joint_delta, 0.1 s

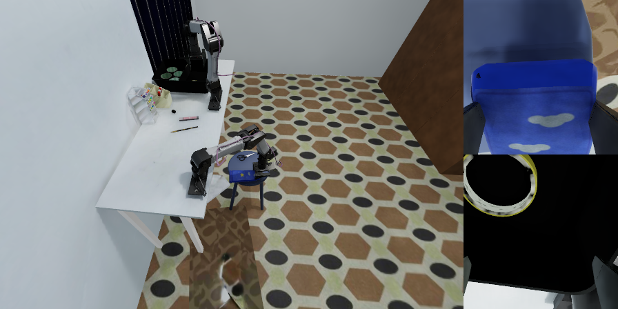R joints -52 81 69 -71 4 22, 142 -490 158, 3 -15 -99, -97 -26 1, 87. L joints -140 186 120 -24 2 31, -305 41 -341, -3 3 -100, -16 99 3, 71. Camera -197 831 846, 5 -63 -78, -100 -7 0

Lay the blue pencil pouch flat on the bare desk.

R500500500500500500501 L501461497494502500459
